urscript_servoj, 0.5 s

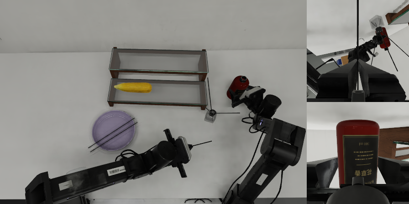R joints -24 119 59 44 -48 -13, 509 -399 66, 89 41 -19, -42 91 0, 69. L joints -67 89 62 -3 -6 15, 194 -128 168, 42 -76 -50, 91 32 27, 2. Camera -10 -7 906, 47 1 -88, -1 -100 -2
servoj([-0.4253, 2.0736, 1.0384, 0.7636, -0.8376, -0.2303]) # right
rq_move(54) # right
servoj([-1.1763, 1.5567, 1.0874, -0.0443, -0.0972, 0.2662]) # left
rq_move(250) # left

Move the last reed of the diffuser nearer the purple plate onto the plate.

rq_move(173) # right
servoj([-1.1889, 1.5897, 1.3670, -0.4077, -0.1283, 0.2248]) # left
rq_move(255) # left
